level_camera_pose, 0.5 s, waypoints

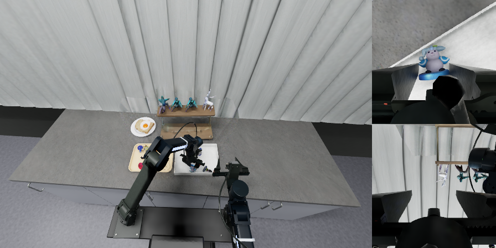R 209 711 347, -1 6 100, -100 1 -1, 84. L 43 936 405, 14 97 -21, -82 23 52, 45. Camera 987, 0 77 63, 100 0 0
R552678337499506600400501499084 L511734351514597479418523552045

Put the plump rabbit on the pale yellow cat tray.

L509727352514597479418523552000
